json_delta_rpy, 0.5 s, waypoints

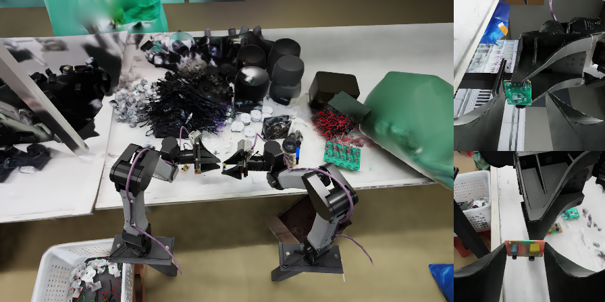R 285 23 144, 3 100 -9, 100 -4 -5, 40. L 303 55 144, 15 -99 -3, 1 -2 100, 45. Camera -173 14 1003, 53 0 -85, 4 -100 2

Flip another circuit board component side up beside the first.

{"right": {"position": {"x": 20.4, "y": -9.2, "z": -20.0}, "rotation": {"roll": -22.1, "pitch": -3.6, "yaw": 3.0}, "grip": 0.20}, "left": {"position": {"x": -16.9, "y": 44.3, "z": 0.0}, "rotation": {"roll": 16.5, "pitch": -13.3, "yaw": -5.2}, "grip": 0.52}}
